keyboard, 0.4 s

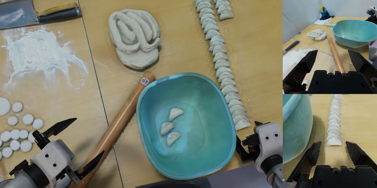R 248 695 91, -24 62 75, 96 1 29, 63. L -109 583 59, 64 44 63, 66 11 -74, 82. Camera 723, 0 97 25, 100 0 0

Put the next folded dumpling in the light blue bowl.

R> a1 f14 w7 q1 x1
